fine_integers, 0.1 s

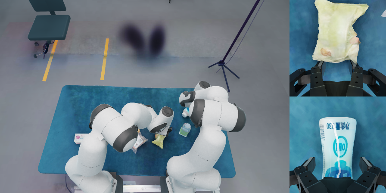R 497 -406 45, 0 0 -100, -77 -64 -1, 85. L 328 -158 26, 0 1 -100, 31 95 1, 45. Camera -94 -2 1265, 50 -3 -87, -4 -100 1
49668,-40579,4453,-28404,13300,-41,8498,32835,-15790,2640,-4960,-30995,-119,4507

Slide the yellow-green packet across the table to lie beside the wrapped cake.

49574,-40520,7332,-28416,13323,36,8500,30511,-15801,2626,-7389,-30518,1,4518
